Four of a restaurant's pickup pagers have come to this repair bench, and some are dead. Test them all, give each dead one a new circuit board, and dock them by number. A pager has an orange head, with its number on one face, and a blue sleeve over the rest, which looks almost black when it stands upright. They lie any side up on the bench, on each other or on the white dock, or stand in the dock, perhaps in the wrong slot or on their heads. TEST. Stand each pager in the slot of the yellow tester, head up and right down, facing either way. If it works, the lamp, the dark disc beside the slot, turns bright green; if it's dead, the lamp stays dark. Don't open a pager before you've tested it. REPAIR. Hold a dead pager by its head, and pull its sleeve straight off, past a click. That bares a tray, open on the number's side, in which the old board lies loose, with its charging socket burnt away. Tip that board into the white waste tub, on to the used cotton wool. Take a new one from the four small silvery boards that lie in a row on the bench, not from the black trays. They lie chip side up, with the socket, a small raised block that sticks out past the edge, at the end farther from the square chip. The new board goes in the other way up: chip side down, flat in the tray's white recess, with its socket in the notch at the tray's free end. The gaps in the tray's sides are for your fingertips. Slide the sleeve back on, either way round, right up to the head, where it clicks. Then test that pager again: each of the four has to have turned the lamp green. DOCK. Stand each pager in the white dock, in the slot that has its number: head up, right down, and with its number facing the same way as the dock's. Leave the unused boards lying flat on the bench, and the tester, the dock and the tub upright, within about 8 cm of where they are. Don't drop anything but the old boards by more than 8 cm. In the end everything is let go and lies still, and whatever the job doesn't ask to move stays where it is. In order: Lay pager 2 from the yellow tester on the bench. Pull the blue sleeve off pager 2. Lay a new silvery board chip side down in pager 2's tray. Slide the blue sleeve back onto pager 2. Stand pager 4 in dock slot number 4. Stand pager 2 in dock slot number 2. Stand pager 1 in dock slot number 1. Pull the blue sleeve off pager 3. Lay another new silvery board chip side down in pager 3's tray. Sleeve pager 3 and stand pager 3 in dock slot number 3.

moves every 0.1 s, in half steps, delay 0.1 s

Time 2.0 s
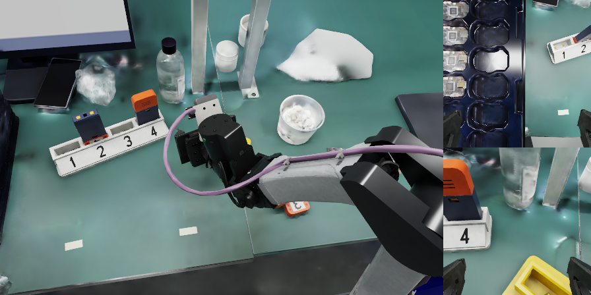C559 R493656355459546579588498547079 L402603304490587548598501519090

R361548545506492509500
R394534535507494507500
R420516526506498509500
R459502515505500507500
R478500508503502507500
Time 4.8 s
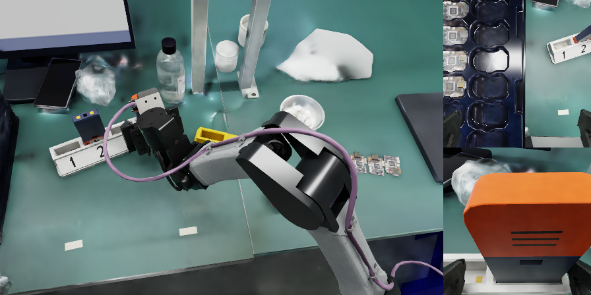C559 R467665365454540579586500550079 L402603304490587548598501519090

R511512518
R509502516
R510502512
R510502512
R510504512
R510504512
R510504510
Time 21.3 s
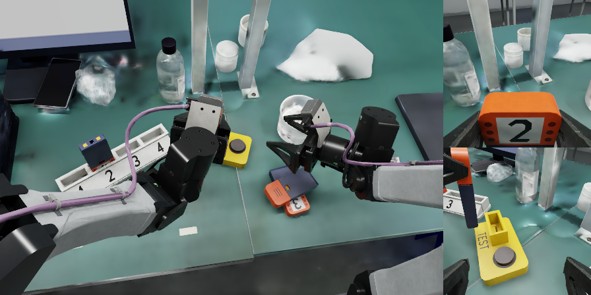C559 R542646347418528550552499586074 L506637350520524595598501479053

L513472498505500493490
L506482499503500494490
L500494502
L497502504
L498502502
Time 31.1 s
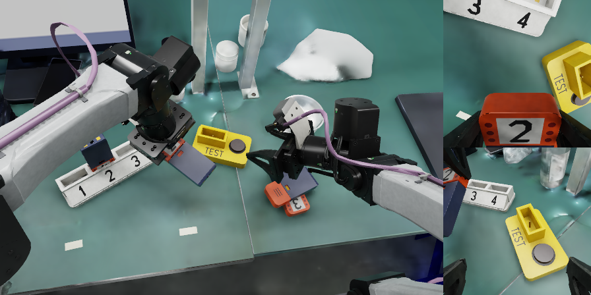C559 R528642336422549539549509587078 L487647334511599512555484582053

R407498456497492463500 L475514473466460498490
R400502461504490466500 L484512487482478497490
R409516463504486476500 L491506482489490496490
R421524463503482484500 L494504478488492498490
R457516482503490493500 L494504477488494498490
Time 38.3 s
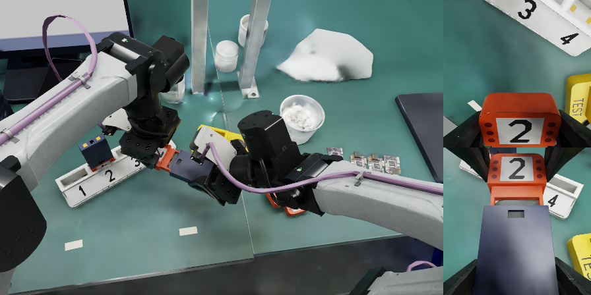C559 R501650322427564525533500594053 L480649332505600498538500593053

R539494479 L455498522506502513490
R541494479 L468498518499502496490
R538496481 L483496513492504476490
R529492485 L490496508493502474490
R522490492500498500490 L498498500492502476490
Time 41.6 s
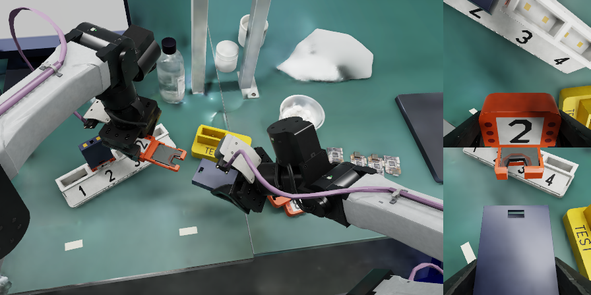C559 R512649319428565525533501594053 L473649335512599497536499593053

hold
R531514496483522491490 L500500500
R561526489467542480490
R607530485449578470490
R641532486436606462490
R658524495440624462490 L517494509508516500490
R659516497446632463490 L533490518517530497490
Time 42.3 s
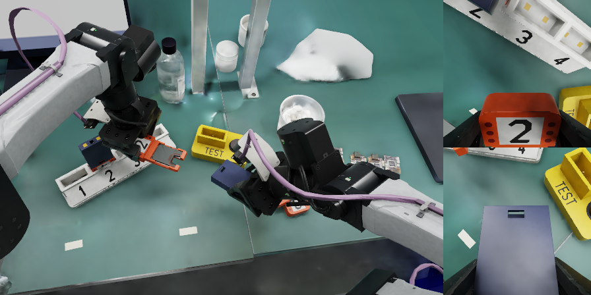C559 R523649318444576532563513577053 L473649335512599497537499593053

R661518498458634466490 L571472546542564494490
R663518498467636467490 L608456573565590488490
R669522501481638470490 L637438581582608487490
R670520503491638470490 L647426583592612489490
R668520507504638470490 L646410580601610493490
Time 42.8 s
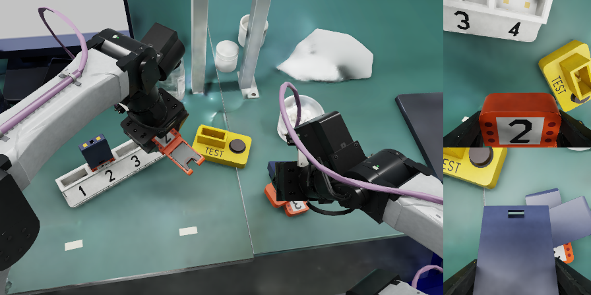C559 R548648319486590542599512507053 L488646340519597512571478567052

R667520509512638470490 L644400580607608496490
R665528511520636467490 L644394578614602499490
R667536509527636464490 L646392576618598502490
R666542505538632460490 L649390573623590505490
R664548502547630456490 L651382573627584506490
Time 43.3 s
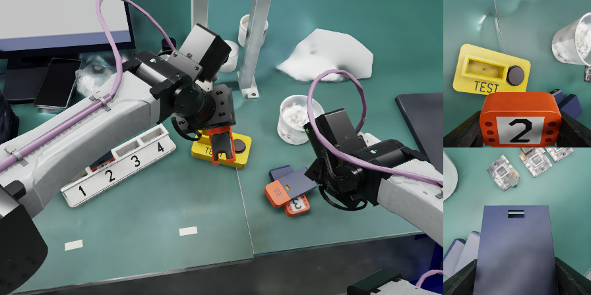C559 R574652324533585540573504432053 L514637347540582541591460491052

R657558499543616453490 L651380571631576508490
R649564497539602454490 L652388567632570511490
R623570486519574463490 L640434559606552512490
R596570477499550471490 L627470548579538511490
R562556473492526480490 L611464549556520494490
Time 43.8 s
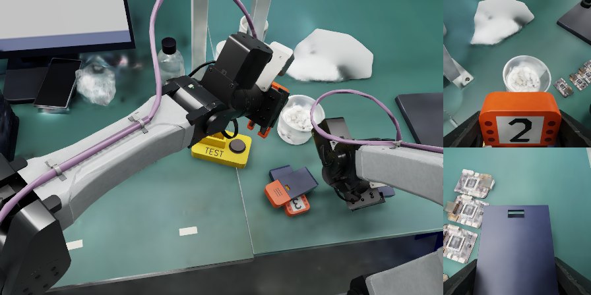C559 R598667326568571518517509402053 L539625354560554559574491433052

R540544469487512483490 L600444551543508478490
R526530468487504483490 L595412567554502451490
R523528462483502483490 L593392577567500433490
R525524456481502484490 L580422570570498432490
R525518456481502484490 L570452560567498433490
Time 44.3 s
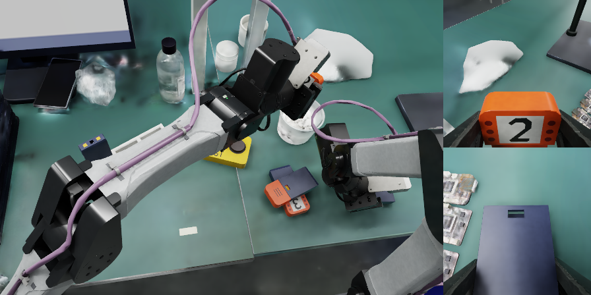C559 R602675326570570514510510401053 L556622364569531565568500427052

R523512455481502484490 L542470534562498438490
R521512453479502484490 L524466515562498438490
R521512453478502486490 L500450492560498438490
R521512453480502486490 L482444474560498438490
R519510455480502486490 L474464467555498445490
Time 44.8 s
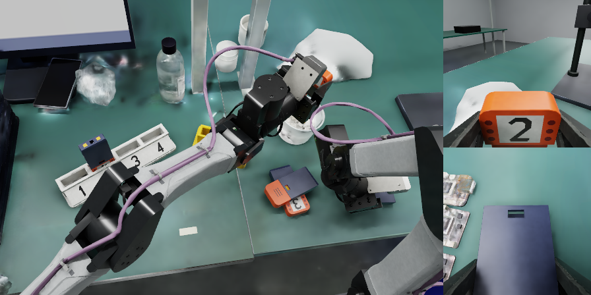C559 R603675326571569514510509401053 L562627370572491568569501427052

R519512455480502486490 L470486464548498450490
R516510460482502488490 L479516472533498465490
R510506469485502493490 L487540481518498481490
R504506478490502498490 L492526486513498486490
R501504486494502501490 L494506487512498488490
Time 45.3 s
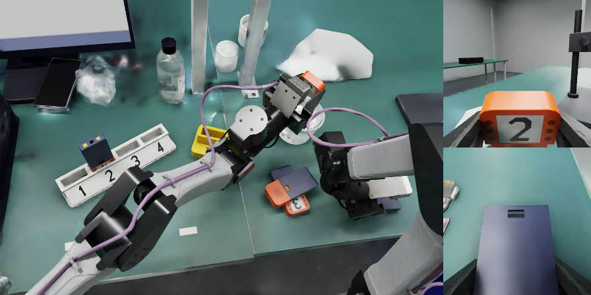C559 R605676322576565509510502400053 L560632368570473566569502428052

R499504494 L494492487513498486490
L494486487513498486490
L494488487512498488490
L494490489510498488490
L496492489510498490490
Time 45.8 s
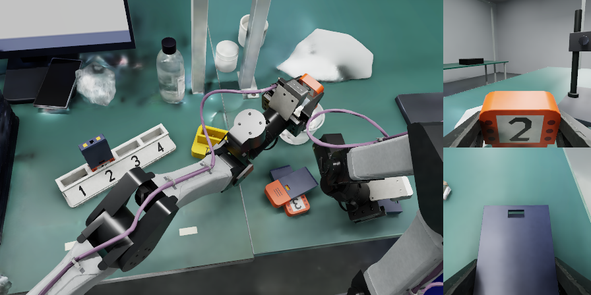C559 R605676321576564507509500400053 L560633368570471566569502428052

L498490489508498491490
L497486493507500493490
L497478495507500493490
L496478499505500495490
L498484502
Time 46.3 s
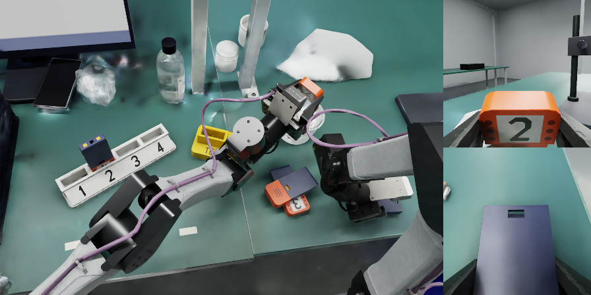C559 R605676321576564507509500400053 L560633366568467565569502428052

L498494502
hold
hold
hold
R500500500500500502524 L498488502500500500490
R500500500500500500524 L498476500503500496490
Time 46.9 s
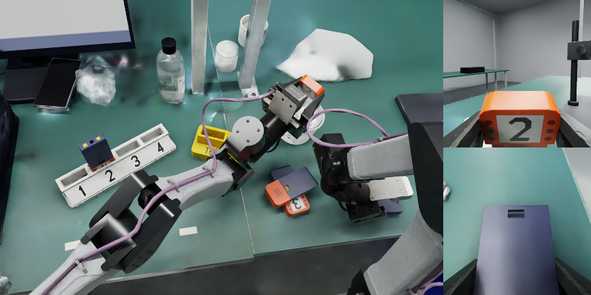C559 R605676321576564507509500400054 L560632366568465565570502428052

R500500500500500500521 L496456497499502496490
R497500506 L496434497495504493490
R497500506 L490436498470508498490
R497500506 L484436499447512502490
R497500506 L466444484420512505490
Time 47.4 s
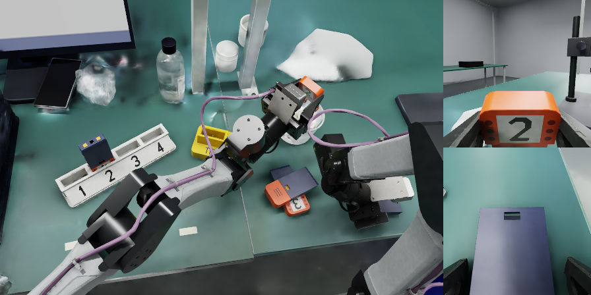C559 R606676320576564506508500400075 L559633366570476567568495427052

R497500506 L453452471403510506490
R497500506 L427480456393502508490
R497500506 L408510446386494511490
R492496500502500500500 L388546434384486513490
R487494495506502503500 L376568424381480514490
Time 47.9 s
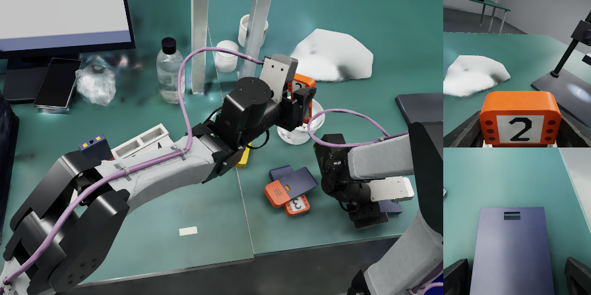C559 R606676320576564506507500400075 L549625359571514569568462438052

R475482483503504507500 L364582411381470516490
R463470471500506512500 L357584404383464517490
R453456479486508532500 L349586394383454517490
R452440495477510549500 L340588387385446519490
R455432543483512570500 L337596380384436521490
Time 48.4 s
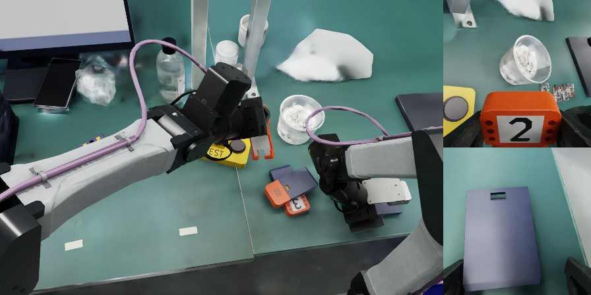C559 R599674317568573501505496400075 L527636346554563556580442487052

R460434570488514585500 L334600375383428525490
R469452598503508594500 L340602376386420532490
R468470618514502598500 L346600376387414538490
R485506615521496583500 L374594401401416538490
R501526612526494566500 L400604424411420538490
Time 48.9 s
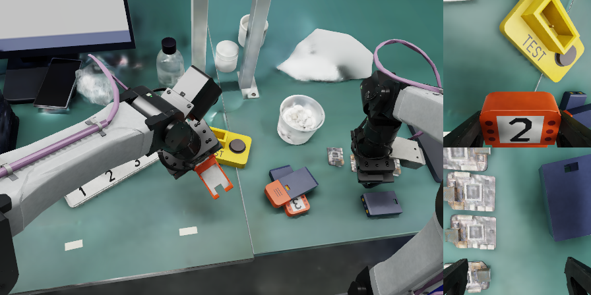C559 R596665338520598499494500400075 L501652332525594524578466553052

R515530574520498536500 L430612452434442528490
R526524548512502510500 L454606475456460520490
R521504528509500498500 L466576475473480513490
R518492522507500493500 L478552478482492509490
R518484522508500491500 L480534476487496506490
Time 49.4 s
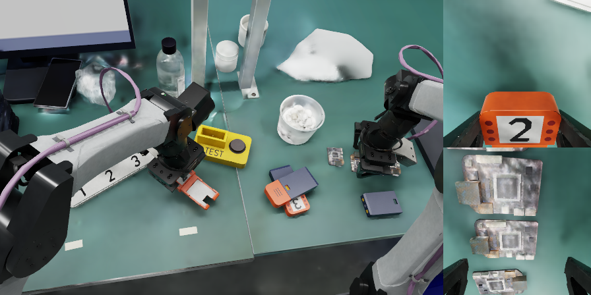C559 R597672346496600502491502400075 L493671330510599503562492578052

R517484519508500491500 L477534471484496507490
R517486517508500491500 L471538462482496509490
R515486515506500491500 L469536460480496510490
R515486515506500491500 L469532460480496510490
R516488511506500491500 L471524462480496510490
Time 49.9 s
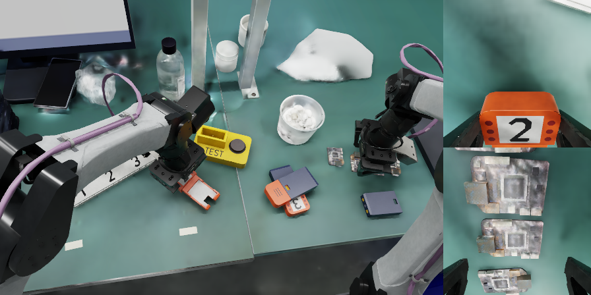C559 R598672347497600503491503400075 L494674331511599504562490578052

R511492506503500493500 L472522462482496509490
R508494501 L471522462480496510490
R504496499 L471520462480496510490
R502496500 L471520462480496510490
R500496500 L472518464482496509490
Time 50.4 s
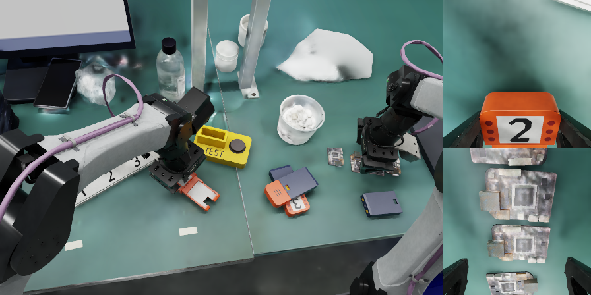C559 R599671348500600505491505400075 L493675330510599502562492578052

R500496500 L477512469486496508490
R498496500 L486506479491498506490
R498496500 L489504484493498505490
R498496500 L492504486495500505490
L497502493
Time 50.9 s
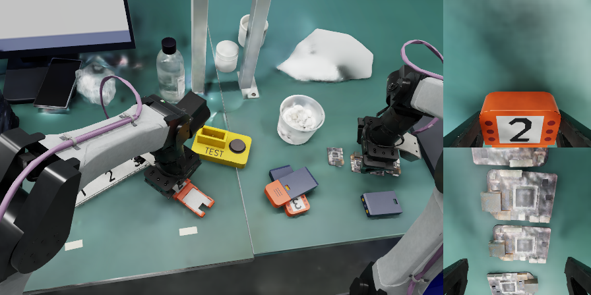C559 R599671348500600505491505401075 L490676326508600496560498580052

L499502496
hold
hold
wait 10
R500504500 L498500502500500500523
R500508502500502502500 L500500502500500500523
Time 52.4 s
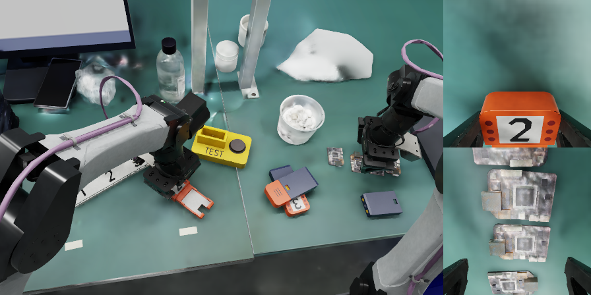C559 R599671348500600505491505401075 L490676326507600495560500580054

R500520502497502504500 L498494500500500500521
R500528502 L501484504
R500536500493502503500 L500466508505500497500
R498544498491502504500 L500450508507500495500
R499542494489502504500 L504442511509500494500
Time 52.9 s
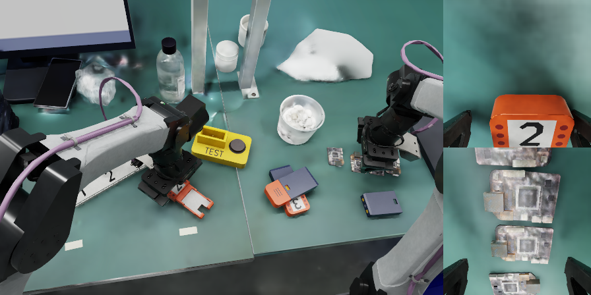C559 R599672348500600505491505401075 L488677324505600493560503580074

R499536496491500502500 L509436518514500490500
R498526498493500503500 L510438520514500488500
R500522498 L510444520512500490500
R500522498493502503500 L509454518512500492500
R500520498 L507460516510500492500
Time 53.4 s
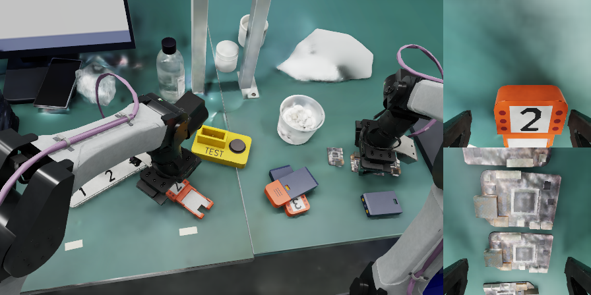C559 R599674348500600503491503400075 L488674324506600494560502580074

R500520498 L509460518510500492500
R500514500 L509460518510500492500
R501504504 L509462518510500492500
R501498504 L507468516507500493500
L506480511505500495500
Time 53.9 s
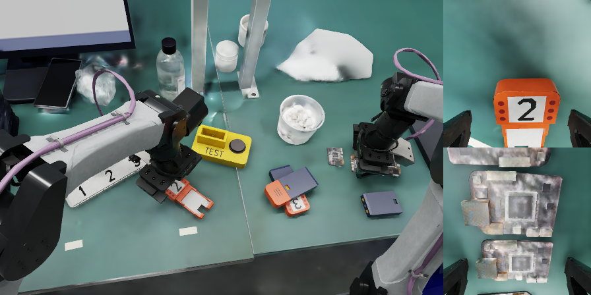C559 R599677348499600501491501400075 L489670325508600497560498580074

L507492507
L504500501
L504502501
L504502501
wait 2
L500506498
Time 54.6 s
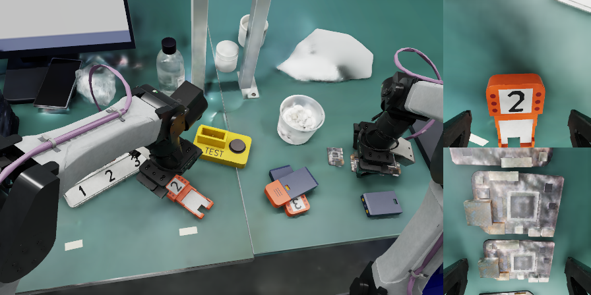C559 R599677348499600501491501400075 L489668327509600499560496580074

L498506498
L498506498
L500506498
L498506498
L498506498
L498506498
L498506498
L498506498
L498506498
R500500500500500500476 L494484478495502503482
R500500500500500500476 L489462459491504506482
R500500500500500500486 L503426452497508493489
L521388455508514477500
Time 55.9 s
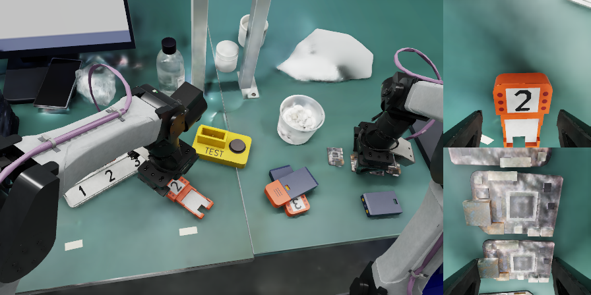C559 R599677348499600501491501400055 L488667324507600495560500580057

R498498498 L542372483530518451500
R499496496498500502500 L558376507543520431500
R487482495502492502506 L551402512549522424500
R478468498505484505500 L546422515551524422500
R451442509527460509500 L532424514557528423500
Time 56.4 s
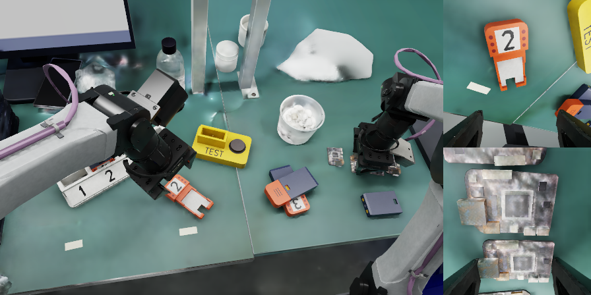C559 R599677347498600500491499400055 L492650319536593509562469572056

R428418517548436513500 L530412514564530420500
R401398508569412511500 L531400510572534422500
R385392507584398510500 L529394507577536425500
R377398493589390504500 L526396503582538432500
R374402489589388500500 L523398498585540437500
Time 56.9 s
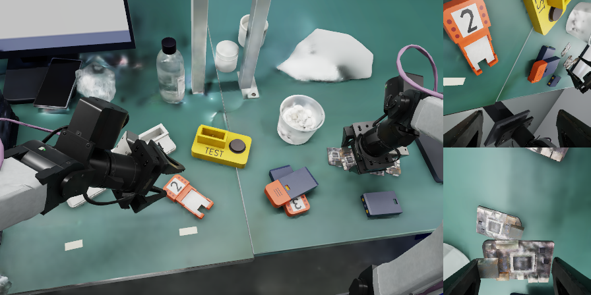C559 R585663343486596524528527408055 L491643315571567524550429550056

R371404484593386495500 L518400493588540443500
R369406482595386493500 L514400488590540446500
R368406479600388490500 L511400484592540452500
R368408477604390489500 L510402479596540455500
R368406477608392488500 L507404473599542460500
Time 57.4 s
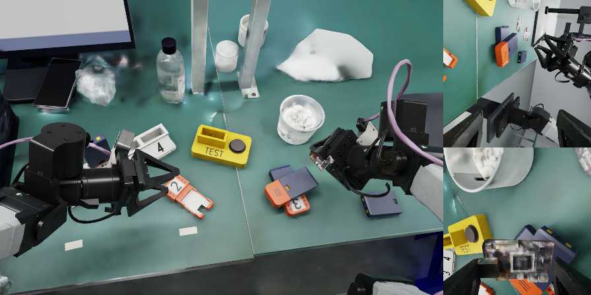C559 R562650334461577550572560465055 L491636312590533527532406510056

R370402476614394489500 L506414471598542464500
R372400476620396490500 L502432468595542469500
R371396470625398493500 L499444463595542473500
R374396466631402496500 L497460471575532479500
R375392460636406499500 L497474481556524486500
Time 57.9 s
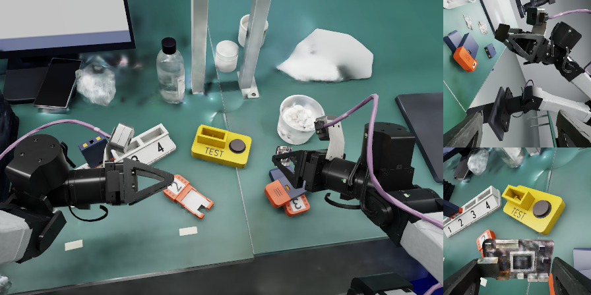C559 R540639327430549552571552547055 L490629308599506515512407464056

R384396456635414505500 L498482491534512492500
R391402453633418509500 L498490500517504497500
R404414449628426512500 L500488500513502496500
R412420447625432515500 L500488500513502496500
R419426442625438519500 L500488500513502496500
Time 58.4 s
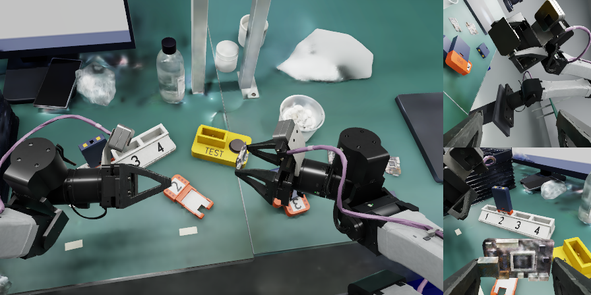C559 R519631320407521531533506594055 L490629307599502510507411454056

R424432441624440523500 L500486500511502496500
R422448441609442525500 L500486500513502496500
R420460440595444526500 L500486500511500496500
R421466453563454520500 L500488500511500498500
R425472464538464515500 L500490500509500498500
